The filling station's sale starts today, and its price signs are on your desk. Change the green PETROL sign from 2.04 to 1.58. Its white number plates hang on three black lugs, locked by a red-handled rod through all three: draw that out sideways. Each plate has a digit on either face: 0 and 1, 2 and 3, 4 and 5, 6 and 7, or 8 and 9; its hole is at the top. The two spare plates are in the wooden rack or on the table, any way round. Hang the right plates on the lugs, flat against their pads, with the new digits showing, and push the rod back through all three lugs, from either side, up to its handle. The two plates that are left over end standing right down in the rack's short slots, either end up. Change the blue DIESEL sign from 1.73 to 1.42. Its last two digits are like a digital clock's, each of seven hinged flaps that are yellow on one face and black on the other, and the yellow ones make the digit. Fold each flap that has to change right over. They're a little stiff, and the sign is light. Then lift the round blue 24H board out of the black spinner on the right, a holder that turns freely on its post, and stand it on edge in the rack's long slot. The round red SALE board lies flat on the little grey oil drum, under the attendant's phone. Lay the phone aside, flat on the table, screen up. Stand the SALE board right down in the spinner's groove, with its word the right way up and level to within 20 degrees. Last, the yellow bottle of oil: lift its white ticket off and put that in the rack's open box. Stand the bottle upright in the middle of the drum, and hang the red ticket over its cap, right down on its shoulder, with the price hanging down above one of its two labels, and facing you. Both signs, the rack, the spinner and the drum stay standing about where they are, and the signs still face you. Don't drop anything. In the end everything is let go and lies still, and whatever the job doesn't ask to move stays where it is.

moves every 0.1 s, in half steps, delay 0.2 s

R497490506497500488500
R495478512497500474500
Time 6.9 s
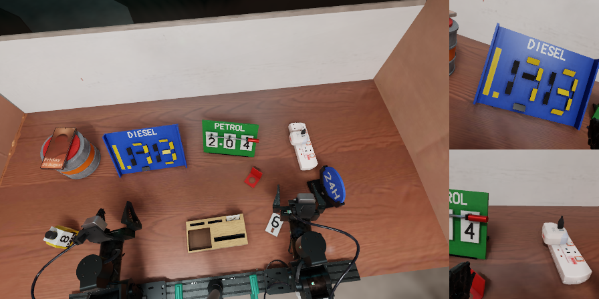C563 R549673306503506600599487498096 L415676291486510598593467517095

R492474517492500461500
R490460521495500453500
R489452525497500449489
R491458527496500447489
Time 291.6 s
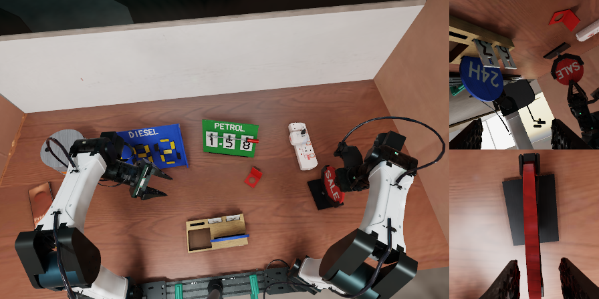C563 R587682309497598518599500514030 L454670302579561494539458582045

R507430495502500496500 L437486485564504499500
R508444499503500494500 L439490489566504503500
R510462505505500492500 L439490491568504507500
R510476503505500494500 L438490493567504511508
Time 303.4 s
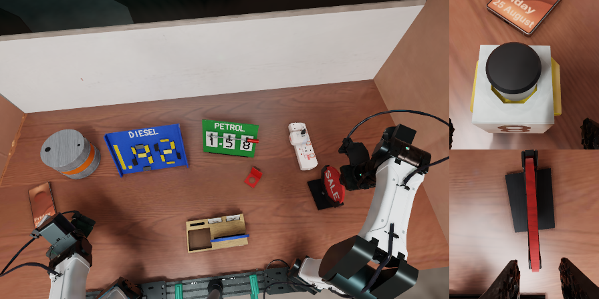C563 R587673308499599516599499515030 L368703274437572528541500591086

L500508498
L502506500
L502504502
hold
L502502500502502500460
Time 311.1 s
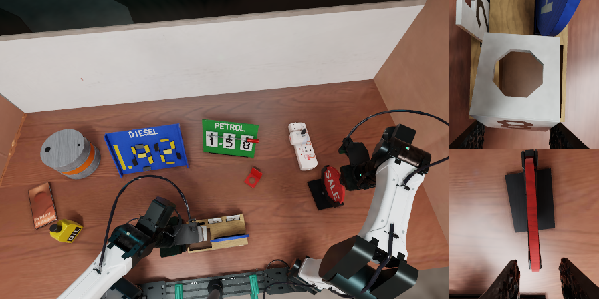C563 R587673308499599516599499515030 L466700273543589511517503402043

L506516483494506499490
L506516483494506499490
L505512487494506497490
L505506492
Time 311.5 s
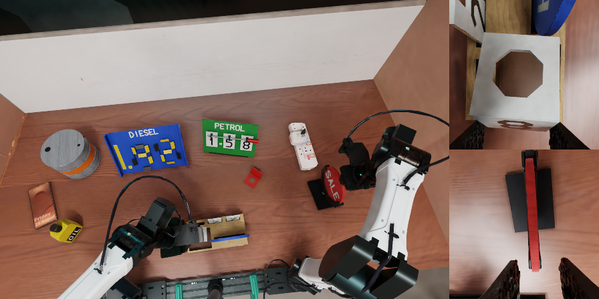C563 R587673308499599516599499515030 L466701272543590509516503401043

L504502496
hold
hold
hold
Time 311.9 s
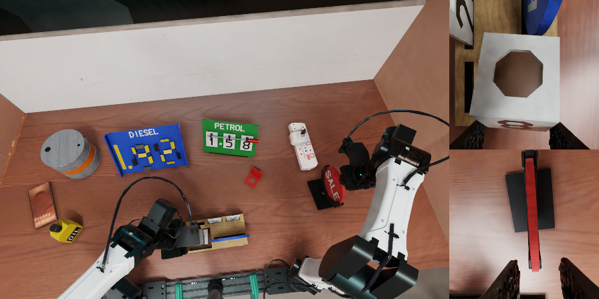C563 R587673308499599516599499515030 L467702271544589507514500401043

hold
L498506500502494502490
L498512500502488500490
L494516499502486502490
L492514501504484502490
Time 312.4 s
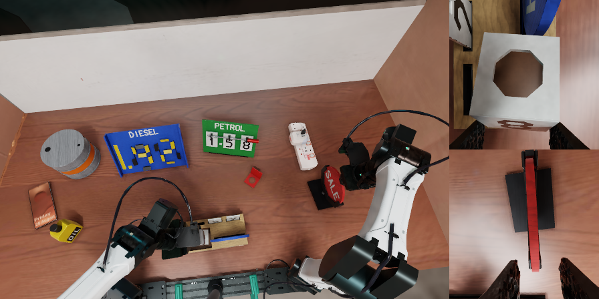C563 R587673308499599516599499515030 L468703271545589507514501401043

L491506505506488505490
L491502507504490504490
L493498509504492502490
L493496509504492502490
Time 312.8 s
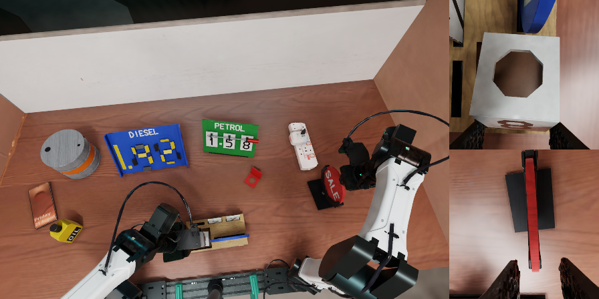C563 R587673308499599516599499515030 L468705270545589508517501401043

L493498507504492502490
L493496507504494502490
L493498505504494502490
L495498506
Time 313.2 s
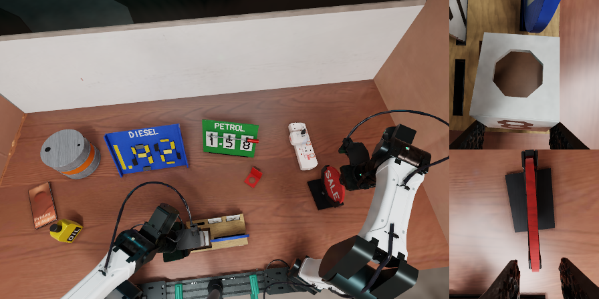C563 R587673308499599516599499515030 L467705270545589510518501402043

hold
hold
hold
hold
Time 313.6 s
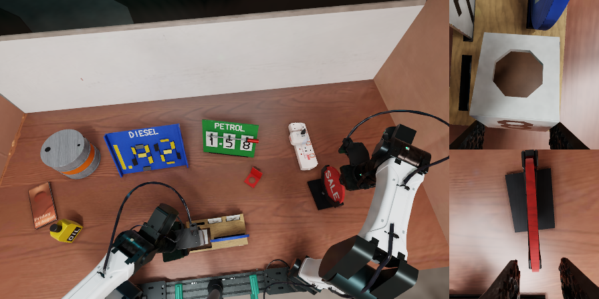C563 R587673308499599516599499515030 L467705271543589512521503402043

hold
L500510498
L500518498498500502490
L498522496
L500522498
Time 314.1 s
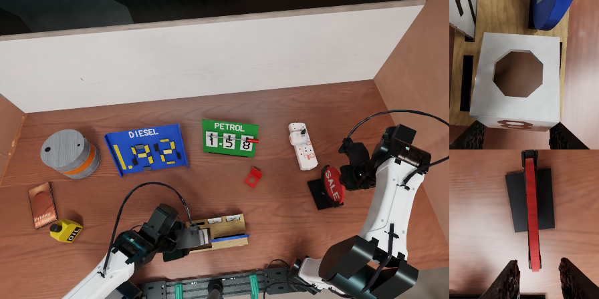C563 R587673308499599516599499515030 L467706271544589512521503402043

L500524496
L498520496498500502490
L499520494
L500520496
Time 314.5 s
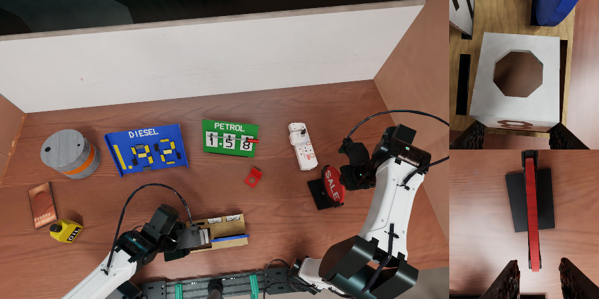C563 R587673308499599516599499515030 L467708271543589513521504402043

L500520496
L498516496
L499512494
L500508496
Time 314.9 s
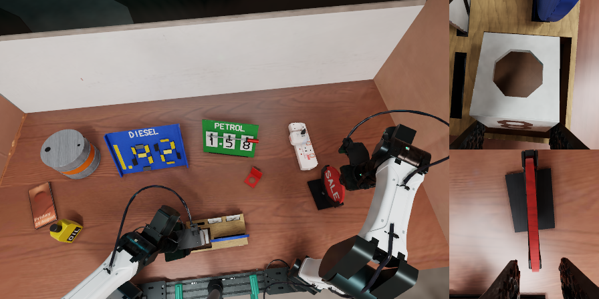C563 R587673308499599516599499515030 L467710271544589513522504402043

L500508496
L500508496
L500508496
L498506496
hold
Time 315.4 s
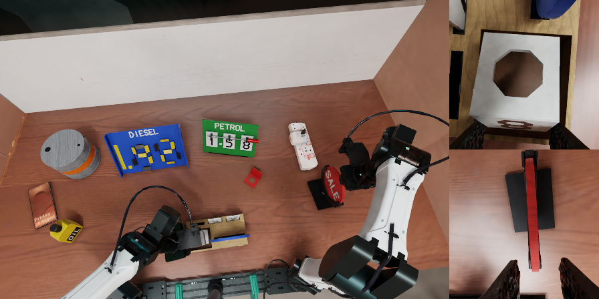C563 R587673308499599516599499515030 L467711271543589513521503402043

hold
hold
L502494504502500498514
L503486510504500496508
L501462510
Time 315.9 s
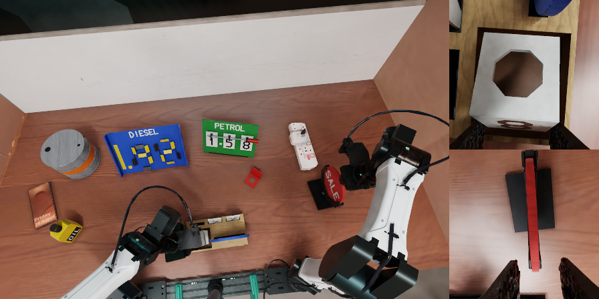C563 R587673308499599516599499515030 L467711271543590512521503402044

L501436510504498496500
L488424517509486495500
L476424532515476494500
L451454529510460499500
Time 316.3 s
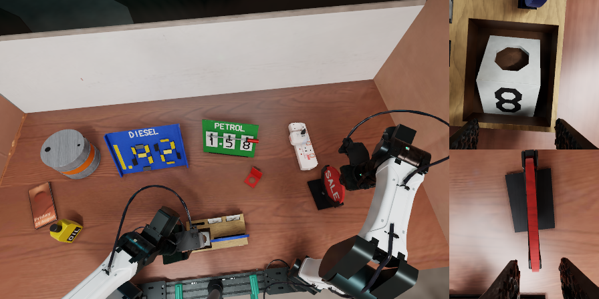C563 R587673308499599516599499515030 L465709269541590510521501402050

L435480525508450503500
L429490525506444503500
L424500518504442504500
L424502516502442504500
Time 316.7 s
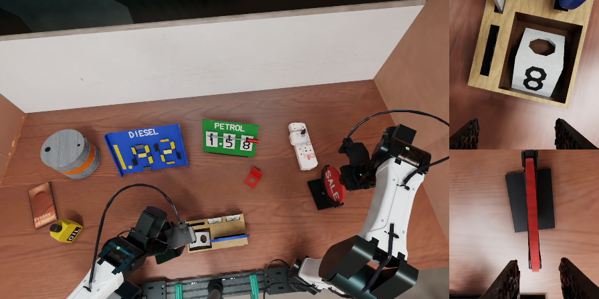C563 R587673308499599516599499515030 L459703272539589522539506408050

L424500516504442504500
L426500514504442502506
L426500514506442503506
L426500510506442503508
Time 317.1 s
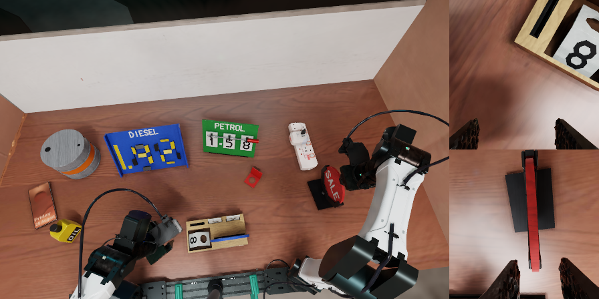C563 R587673308499599516599499515030 L447703274530589535564509423051

L425500508506442503505
L424496510508440501507
L424496510508440501505
L427496508508442501506
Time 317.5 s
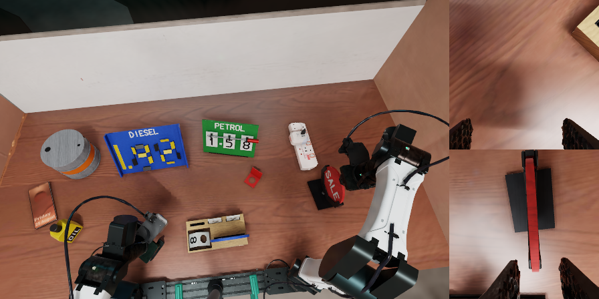C563 R587673308499599516599499515030 L437702276518587546583512445061

L425494506510442501500
L425492504512442501506
L423492502512440501505
L424492500512440501507
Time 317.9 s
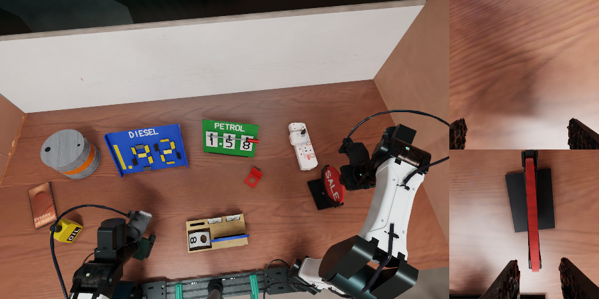C563 R587673308499599516599499515030 L427702277504585553595513471069

L424490498512440501505
L424488496514442502506
L424488494514442502500
L423488490514442502507
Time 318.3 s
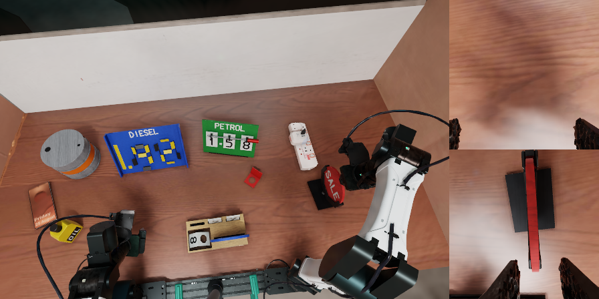C563 R587673308499599516599499515030 L417702277488582556599514501078

L423488488514442502505
L423490484514440503507
L426490482514442503505
L424490480514440503507
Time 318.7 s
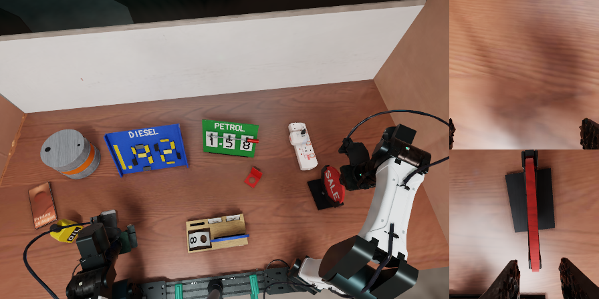C563 R587673308499599516599499515030 L406701276472578556595513529086

L422490477514440503500
L420492475514440503500
L420492473514440502500
L418492473514442503500
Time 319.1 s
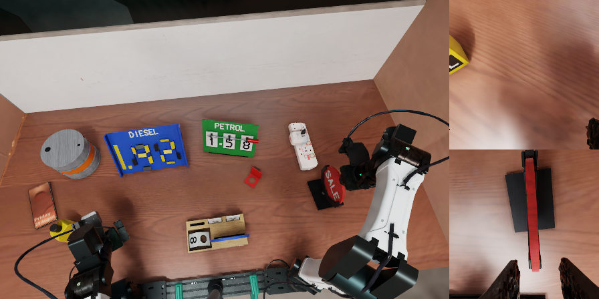C563 R587673308499599516599499515030 L395699275456573553582510556094

L418494475514442503500
L418498477514446503500
L424500480512450503500
L434502481510458503500
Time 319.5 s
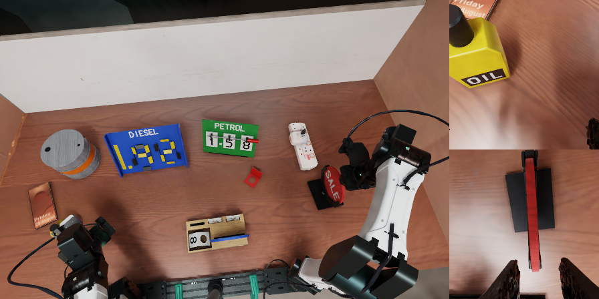C563 R587673308499599516599499515030 L383698274441567545564505577094

L456500483506470503500
L465502488504480502500
L466502494502484504500
L466506496502486504500
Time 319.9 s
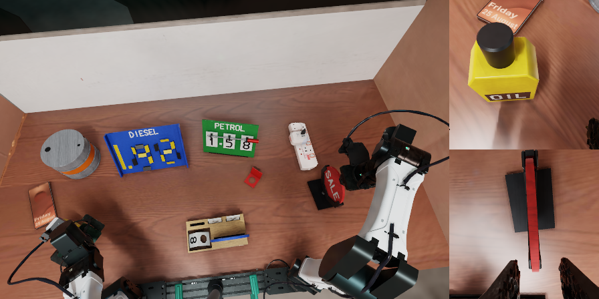C563 R587673308499599516599499515030 L375699273434565537549501587094

L471508493500488502500
L475506491500490502500
L477504493500492502500
L478506496500492502500
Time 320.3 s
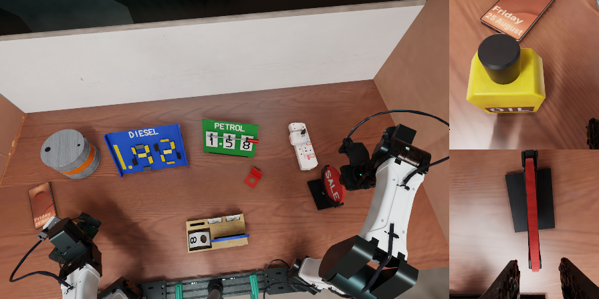C563 R587673308499599516599499515030 L371701275432564535546500589094

L478506496500492502500
L481502494500494502500
L485500490500494502500
L489496491
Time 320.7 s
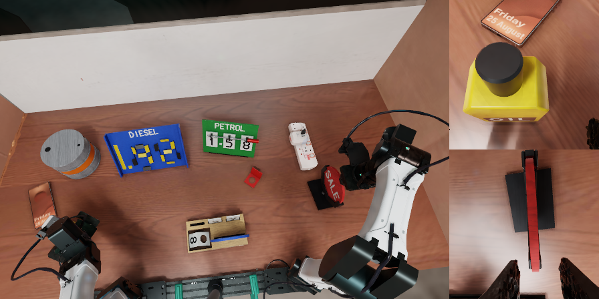C563 R587673308499599516599499515030 L369702276431564534544500590094

L491496491
L491498491
L491498491
L493498493
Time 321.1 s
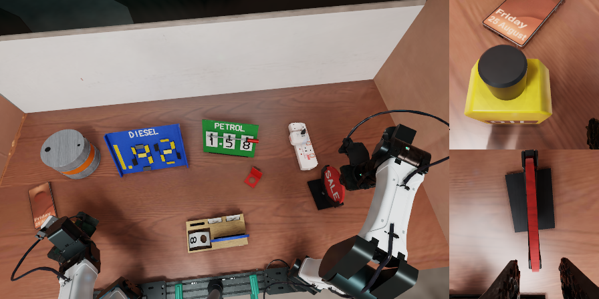C563 R587673308499599516599499515030 L368702275431563534544500590094

L496498496
hold
hold
hold
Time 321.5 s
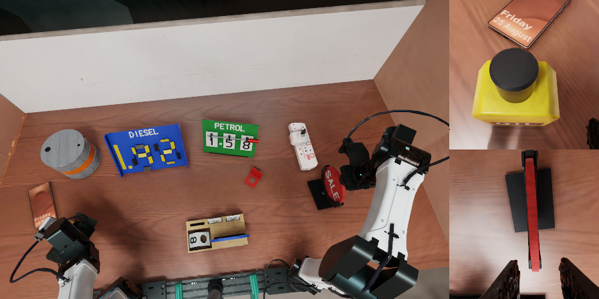C563 R587673308499599516599499515030 L368702275430563533542500591094

L488510503
L477518508498502498500
L481526506496504496500
L487522513498506496500
L486512519502506498500
L488514517500506496500
